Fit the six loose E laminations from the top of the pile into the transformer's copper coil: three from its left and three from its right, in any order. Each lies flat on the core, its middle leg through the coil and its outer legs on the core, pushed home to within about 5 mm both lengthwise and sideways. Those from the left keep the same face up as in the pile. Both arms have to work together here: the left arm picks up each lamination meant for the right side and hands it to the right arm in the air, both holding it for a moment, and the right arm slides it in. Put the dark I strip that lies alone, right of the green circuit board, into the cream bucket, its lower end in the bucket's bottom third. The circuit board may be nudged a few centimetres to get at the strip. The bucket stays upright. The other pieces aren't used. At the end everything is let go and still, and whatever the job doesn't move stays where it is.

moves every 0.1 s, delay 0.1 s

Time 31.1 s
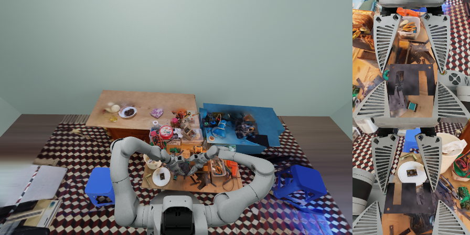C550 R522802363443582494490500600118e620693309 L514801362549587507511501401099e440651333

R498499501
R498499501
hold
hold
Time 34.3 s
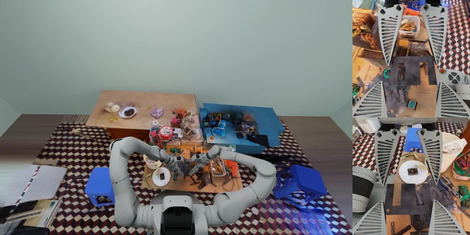C550 R525801362443582493490501599100e621694307 L513801362549587506511501401113e439650332

R533493504501498500500 L486489501e478494493
R533492504501497500500 L490498505500498499500e480502500
R536493503 L490507508500496500500
R535493503500498500500 L490512508500496500500
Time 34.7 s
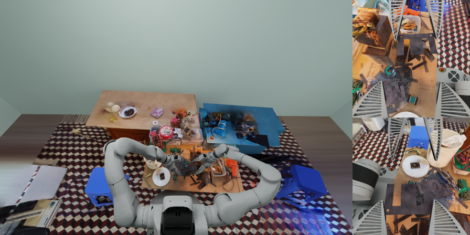C550 R539799362443582491486501599100e623695300 L507798362549587507511501401113e433649330

R534493504500498500500 L493518511500495500500
R536495504501498499500 L496524514500493500500e490524515
R534496503 L497525512499494500500e488526515
R533496509 L495527511499494500500
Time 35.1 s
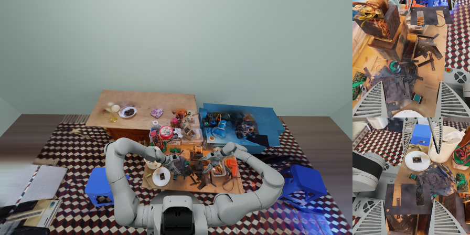C550 R555796363444582489483501598100e625698296 L504807367548587511519502402113e430656335

R534497514500501500500 L495529514499493500500
R528497513 L497525511499494500500
R525499516500503499500 L498525511499494500500
R525500522500505499500 L498526512499493500500e493527510
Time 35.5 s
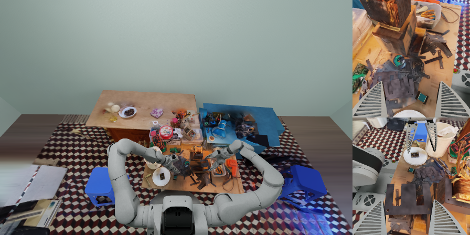C550 R567794369444582491484501599100e624698297 L502817373547587515528501404113e429666340

R524500522499505500500e495494517 L498525511500494500500e492528509
R521502524499505500500e494495520 L493529511499493500500
R519503528500506499500 L495530513499493500500
R514503525500505499500 L497525512499494500500
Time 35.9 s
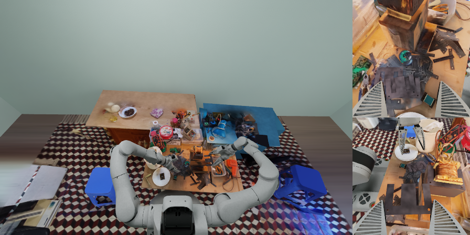C550 R576794378443582495492501600100e623697302 L501826377545587518535501406113e428674343

R506505525499505499500 L498524510499494500500
R499506527499505500500 L498524512500494500500
R497507524499505500500 L498522509500495500500
R498507517499503499500 L499515506500496500500e497517502
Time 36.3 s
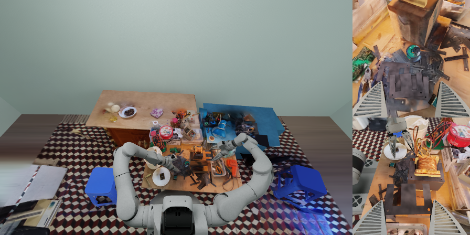C550 R578795391443582500501501600100e619698310 L499837383543588522544501410113e429684346

R497505515500503499500 L500511505e496514501
R496503513 L496511505499498500500
R496502511500502500500 L497509504499498500500
R496502509 L498507503
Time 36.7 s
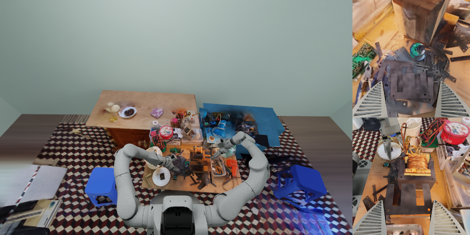C550 R578796396444583502504501600100e617699314 L499841385543588523546501411113e429689347

R497502508500502500500 L499505502500498500500
R498502507 L500504501
R498501507e496497507 L501503502
R497501506e496496507 L501503503
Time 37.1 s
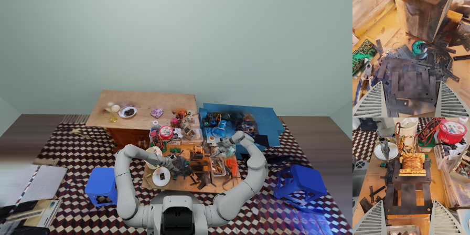C550 R577797399444583503506501600100e616700316 L498844386542588524548501412113e429691347

R497500506500501500500 L501503502500499499500
R498500506 L502502501
R500501503 L501501502
L501500502
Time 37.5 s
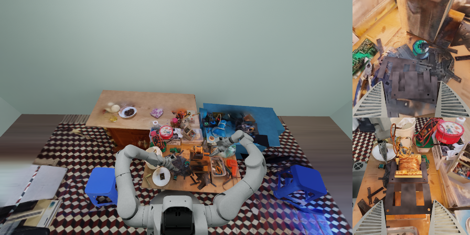C550 R576797401444583503508501600100e615699318 L498845386542588524549501413113e429693347

hold
L502499500
L502499500
hold
hold
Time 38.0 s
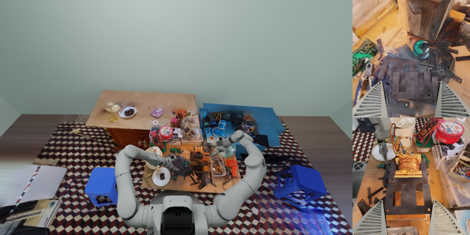C550 R576797401444583503508501600100e614699318 L498845387542587524549501413113e429693347

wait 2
R499500501
R499499501501501500500
R499499500
R501500499
R500501500501500499500
R499501500
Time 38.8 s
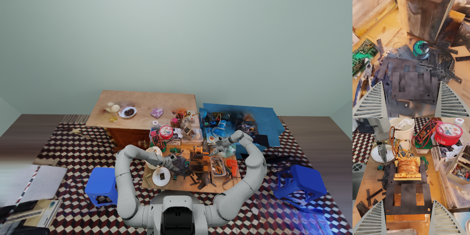C550 R575796402443582504508501600100e615698318 L498845387542587524549501413113e429693347

R497500500
R497501500
R497502500
R497502499
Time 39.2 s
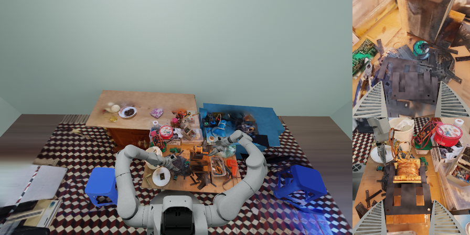C550 R573796402443582505509500600100e615698318 L498845387542587524549501413113e429693347

R496502499
R496501500
R496501500
R496502500
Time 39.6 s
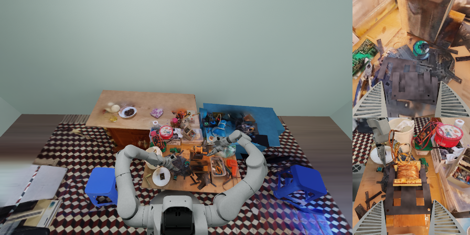C550 R571796402443582505509500600100e615697318 L498845387542587524549500413113e429693347

R496502500
R496502500
R495502500
R494502500
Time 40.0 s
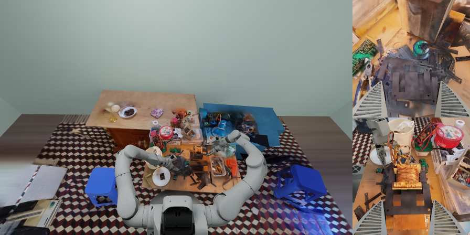C550 R568796402443582505509500600100e615696318 L498845387542587524549500413113e429693347

R494501500
R494501500
R493501500
R493501500
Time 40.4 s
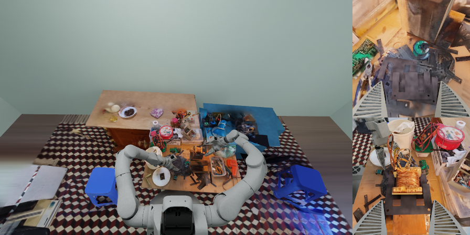C550 R565796402443582505509500600100e614695319 L498845387542587524549500413113e429693347

R493501500
R493501500 L500508500500499499500
R493501500 L500515500500499498500
R496501500 L499513500
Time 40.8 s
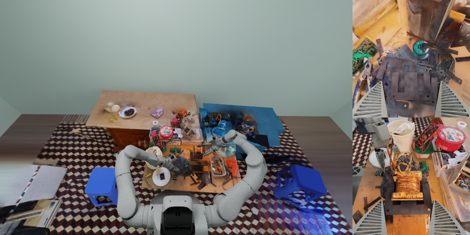C550 R562796403444582505508500600100e614694319 L499847387543587524550500413113e429695347

R496501500 L498512500500499499500
R495501501 L498512501
R495501501 L498511500
R494501501 L499509500
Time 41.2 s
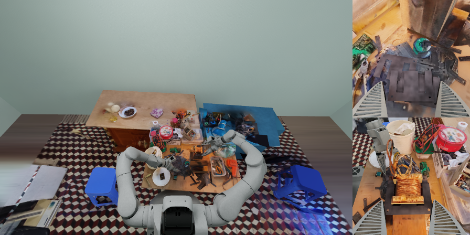C550 R560796403444583505508500600100e614694320 L499852387544586525551499414113e429700347

R494500500 L500507500
R495500500 L499506500
R497500501 L500504501e497506499
R497500501 L500504501
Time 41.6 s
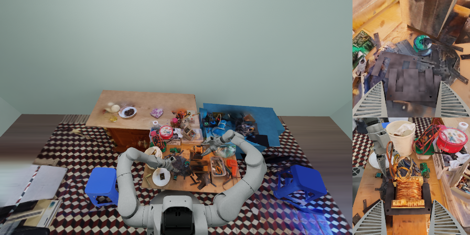C550 R558797403444583505508500600100e613694320 L498854386544586525551499414113e430702348

R496501500 L496507500
R496501500 L496507500
R498500500 L498504501
L499502501
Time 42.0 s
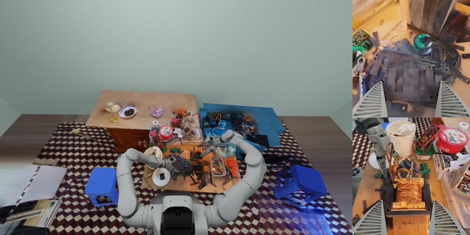C550 R557797402444583505508500600100e613693320 L499856386544586525551499414113e429704347

hold
hold
hold
hold
hold
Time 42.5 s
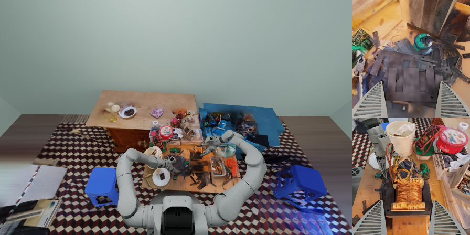C550 R557797403444583505508500600100e613693320 L499856387544586525551499414113e429704347

hold
R500500500500500501521 L499500500500500500495
R500500500500500501521 L499500500500500500495
R500501500500500500512 L499500500500500500494
L499500500500500500494
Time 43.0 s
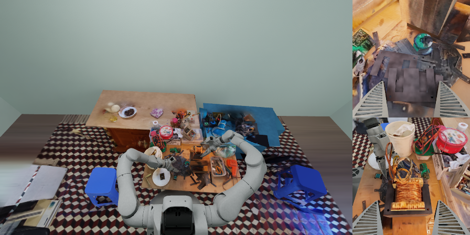C550 R557797403444582505509500600118e613693320 L499856387544586525550499414107e429704347

L500500500500500500494
L500500500500500500494
L500500500500500500494
L500500500500500500494
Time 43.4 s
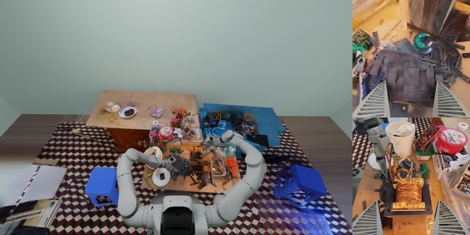C550 R557797403444582505509500600119e613693320 L498856387544586525550499414099e429704347

L500500500500500500495
L500500500500500500495
L500500500500500500507
hold
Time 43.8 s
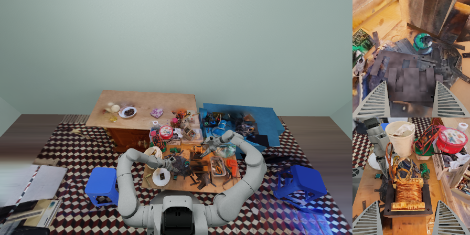C550 R557797403444582505509500600119e613693320 L498856387544586525550499414098e429704347

hold
hold
R507496499 L500492500
R513493499 L500483500
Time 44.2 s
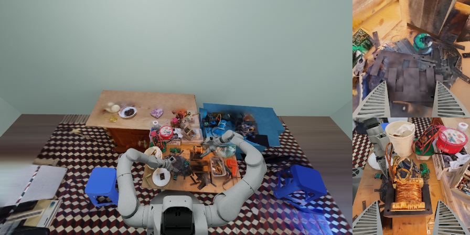C550 R557797403444582505509500600119e613693320 L498856387544586525550499414098e429704347

R523491493 L504472505501503500500
R530491487 L507466510501506500500
R528491487499500501500 L508469511501506501500
R523492488 L511470513501507501500
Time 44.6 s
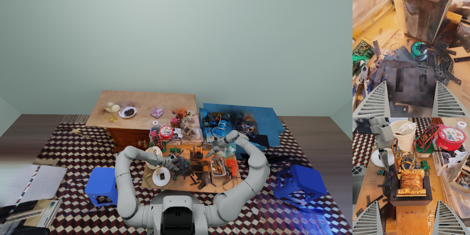C550 R566794400444582505509500600119e616693316 L500846388546586522546499411098e428696347

R523495486 L516468512500510501500e504479499
R524495484499499500500 L516466516501511501500e505480498
R515496490 L507479512500506501500
R507499496 L510478512500506501500
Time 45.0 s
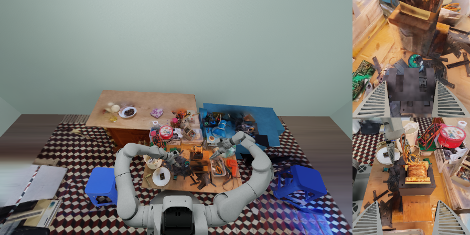C550 R574791395443582503508501600119e618694312 L506834391547587516534499406098e431688347

R503501497 L514471512500509501500
R502501497 L517466516501511501500
R502501497 L511477513502507501500
R502501497 L511477512502507501500
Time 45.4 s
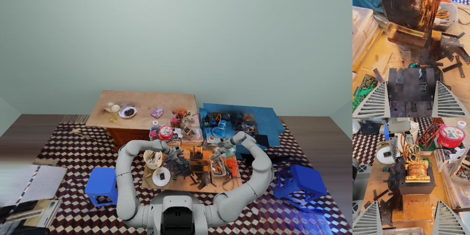C550 R575791395443582504508501600119e619694311 L511824395548587509522498403098e435682346

R501500498 L514472511500509501500
L517466516501510501500e512491498
L511478512501507501500e507495499
L509480510500506501500
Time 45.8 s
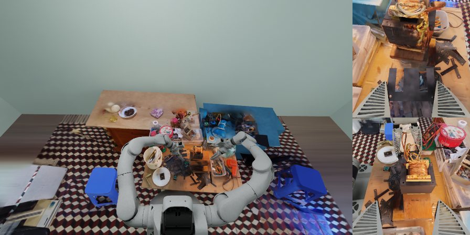C550 R576791394443582503508502600119e619694311 L516814399548588504510499400098e440678346

L513474510500509501500
L516470513501509501500
L513479510501506501500
L514483507501504500500
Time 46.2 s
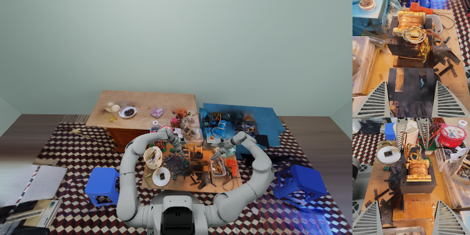C550 R576791394443582503508502600119e619694311 L519806402547588498500498400098e445677345

L514485505501504500500
L513486504501503500500
L511488503500503500500
L508490503
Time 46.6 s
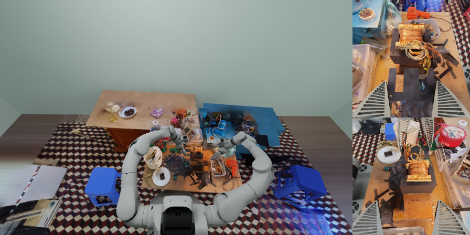C550 R576791394443582503508502600119e619694311 L524800404546588496495499400098e450677345

L508494502
L508497499
L507498499
L507497498e499502501
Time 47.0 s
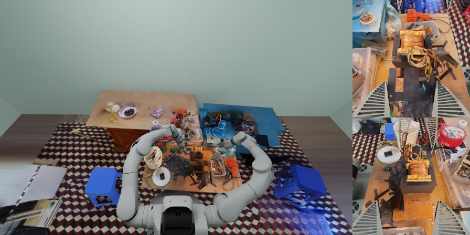C550 R576791394443582503508502600119e619694311 L527798405546589496493499400098e452677345

L507497498e499501501
L503500498
L504499499
L504499499
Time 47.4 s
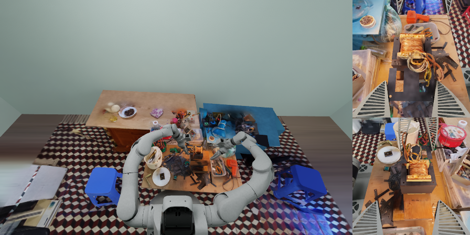C550 R576791394443582503508502600119e619694311 L529797405546589496493499400098e452677345

L503499499
L502500499
L502500499
L502499498
L502499499
L502499499
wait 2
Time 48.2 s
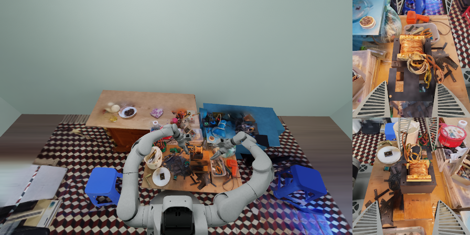C550 R576791394443582503508502600119e619694311 L529796405546589495493498400098e453677345

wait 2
L501500499
hold
L502499500501501501500
L502499500
L502499501
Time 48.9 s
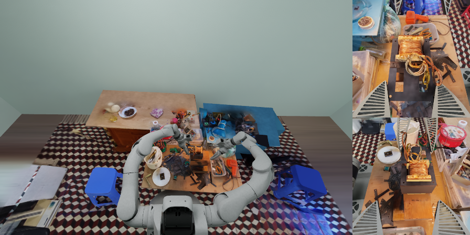C550 R576791394443582503508502600119e619694311 L530797404546589495493498400098e454677344

L501499501
L502499502
L503499501
L504499501
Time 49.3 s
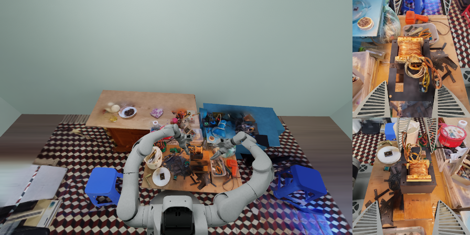C550 R576791394443582503508502600119e619694311 L531796404546589495492499400098e454677344

L503500501
L503500501
L504501500
L504501500
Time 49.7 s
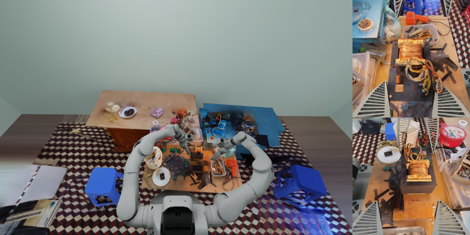C550 R576791394443582503508502600119e619694311 L532796404545589496492499400098e455677344

L503501500
L503501500
L504501499
L504501499
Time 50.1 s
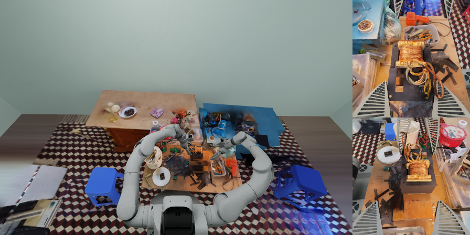C550 R576791394443582503508502600119e619694311 L534796404545589496492499400098e457677344

L503501500
L503501499
L504501498
L504501499
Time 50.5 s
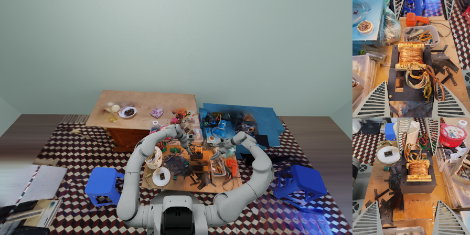C550 R576791394443582503508502600119e619694311 L535796404545589496492499400098e457678344

L504501500
L504501499
L505501498
L505501499
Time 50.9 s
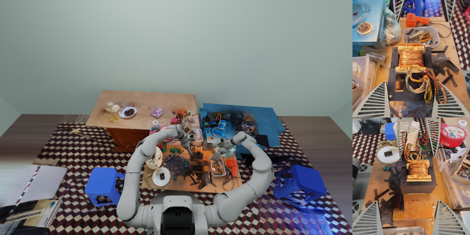C550 R576791394443582503508502600119e619694311 L537796404545589496492499400098e459678344

L505501499
L506501498
L506501498
L506501498
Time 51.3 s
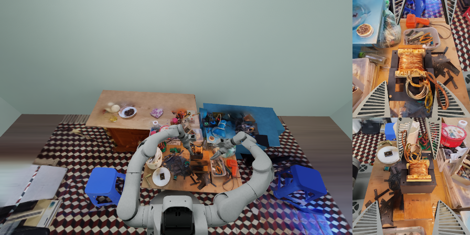C550 R576791394443582503508502600119e619694311 L539796404545589496492499400098e461679343

L506501498
L506502498
L506502499
L507501498
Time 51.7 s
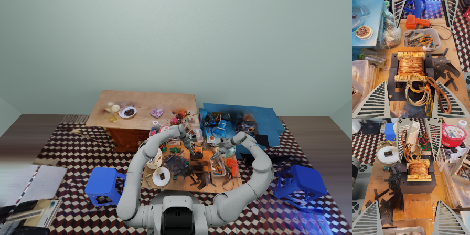C550 R576791394443582503508502600119e619694311 L542796404545589496492499400098e462680343

L507501498e500503501
L506501498e500503501
L503504500
L504503500
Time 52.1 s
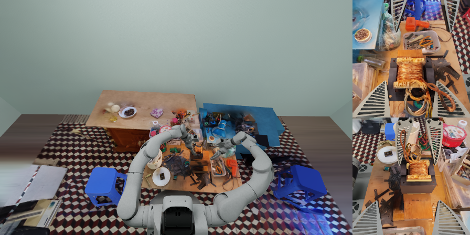C550 R576791394443582503508502600119e619694311 L545796403546589496492499400098e464681343

L505503499
L505502499
L503501499
L503501499
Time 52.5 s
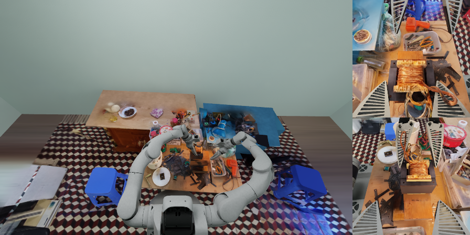C550 R576791394443582503508502600119e619694311 L547797403546589496493499400098e466683342

L504501500
L504501500
L504501500
L502501500
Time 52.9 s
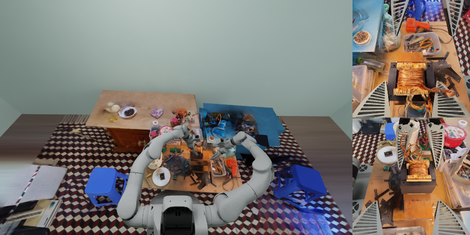C550 R576791394443582503508502600119e619694311 L548796403546589496493499400098e467683342

hold
hold
hold
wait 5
L500500500500500500516
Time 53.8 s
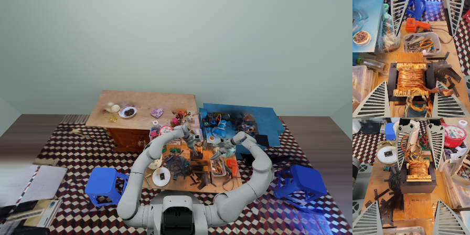C550 R576791394443582503508502600119e619694311 L548797403545589496492499400098e468684342

L500500500500500500516
L501500500500500500510
hold
hold
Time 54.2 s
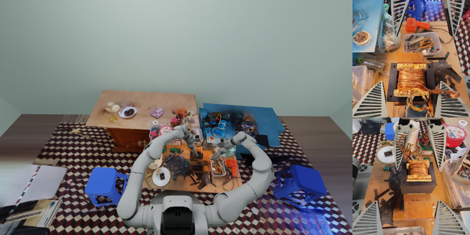C550 R576791394443582503508502600119e619694311 L549797403545589496492499400113e468684342

hold
hold
L494498500
L488495501
L476492504
